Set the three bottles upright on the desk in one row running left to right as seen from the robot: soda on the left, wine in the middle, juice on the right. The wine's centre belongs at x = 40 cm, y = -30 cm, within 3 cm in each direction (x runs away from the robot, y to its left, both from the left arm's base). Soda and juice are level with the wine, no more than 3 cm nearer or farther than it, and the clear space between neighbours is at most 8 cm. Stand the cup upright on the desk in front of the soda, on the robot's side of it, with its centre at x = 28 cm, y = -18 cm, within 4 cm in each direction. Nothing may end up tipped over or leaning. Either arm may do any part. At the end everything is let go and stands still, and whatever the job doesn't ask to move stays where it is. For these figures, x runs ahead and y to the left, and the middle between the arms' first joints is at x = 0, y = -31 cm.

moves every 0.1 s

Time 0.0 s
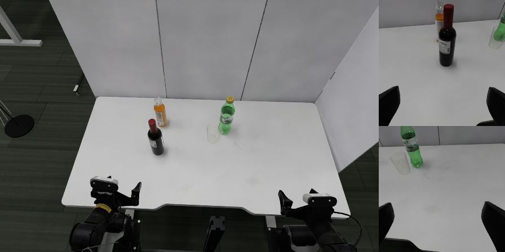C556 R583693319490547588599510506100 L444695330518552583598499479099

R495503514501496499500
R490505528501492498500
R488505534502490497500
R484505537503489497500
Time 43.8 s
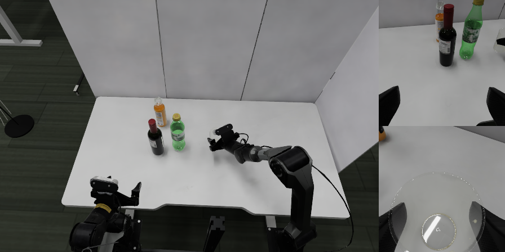C556 R528740403460557572587500548070 L444695330518552583598499479099

R501500500500500500492
R501500500500500500495
R501500500500500500495
R501494500500500500506
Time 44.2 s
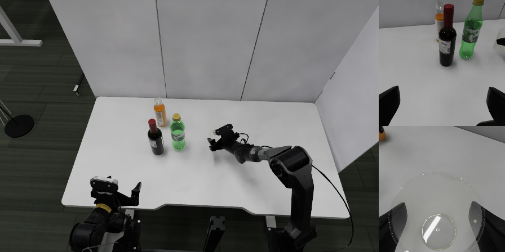C556 R528740403460557572587500548070 L444695330518552583598499479099

R501488500
R501477500
R500467500
R500472502
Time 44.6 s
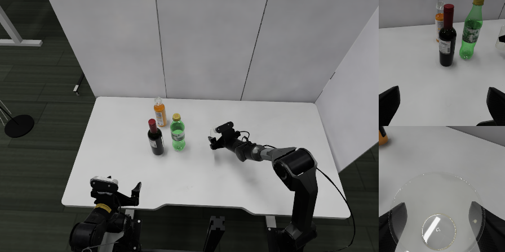C556 R528735403461559571588500548070 L444695330518552583598499479099

R499482502
R499491501
R499494501
R499493502
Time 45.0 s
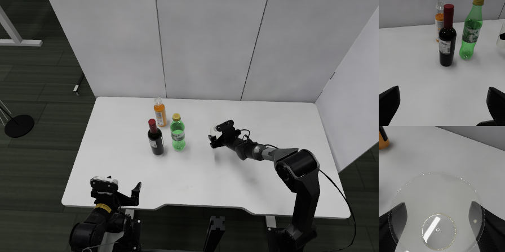C556 R528733403461559571588500548070 L444695330518552583598499479099

R499493502
R499494502
R499495501
R499498500
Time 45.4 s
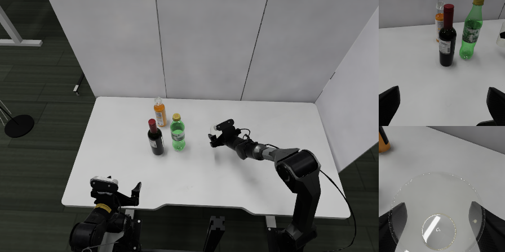C556 R528732403461558571588500548070 L444695330518552583598499479099

R500499500
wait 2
R490500491500497500500 L502496514498501500500
R481500481500494500500 L504492528497502501500
R477500476500493500500 L505490535497502501500
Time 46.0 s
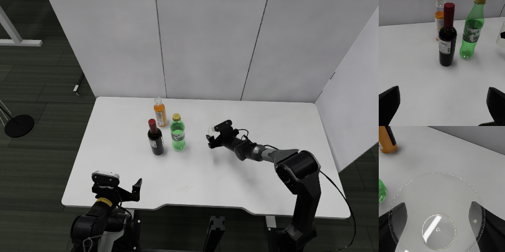C556 R524731400458557570586500551070 L444694335518555581598499479099

R475502471500492499500 L506488540498503501500
R474502469500491499500 L507488542498503501500
R473502469500491500500 L508488543497502502500
R473502468500491500500 L507487544497500502500
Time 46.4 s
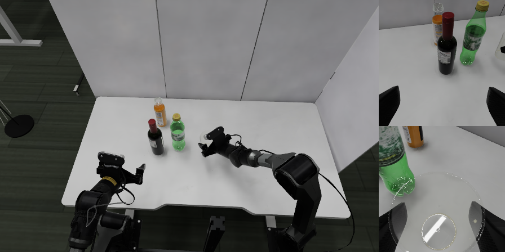C556 R515731391451558565580499560070 L447692348520559578597500476099

R473501467500491501500 L508486544
R474501467500491500500 L508486543498500501500
R472501468500491501500 L509485543498500500500
R470501470500490500500 L508485543497499501500
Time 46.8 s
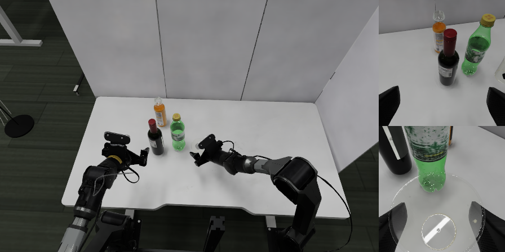C556 R505730380444558559572499569070 L449688361519563576597500476099

R470501472500491500500 L508486542
R467502477499491500500 L508488543497499500500
R463502482499492500500 L508489544497499501500
R463504486499493500500 L508490543496500501500
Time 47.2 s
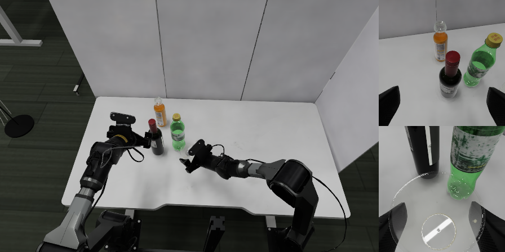C556 R494729374438556554565499576070 L452684373517566573597500477099

R470510489499494499500 L507490543496499501500
R478514492498496499500 L508492543496499501500
R483516494498497499500 L507495541495499501500
R487518495 L506494541495499501500
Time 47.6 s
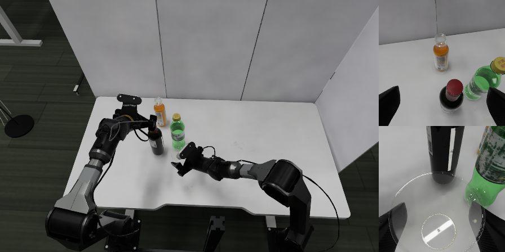C556 R485731371434557550560500580070 L455681390516570570597500477099

R489520496499498499500 L506494541495499501500
R490521497 L506495540495499501500
R493520499 L506500540495499501500
R495519500 L505504538495499501500
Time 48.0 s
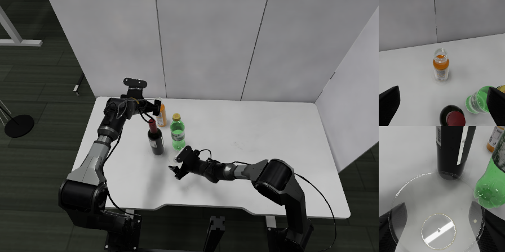C556 R482736370434558548559500581070 L458680403516573567597500477099

R497517501 L504507534495499501500
R498514501 L503506525496499501500
R499509500 L502509519497499501500
R499506500 L501511515
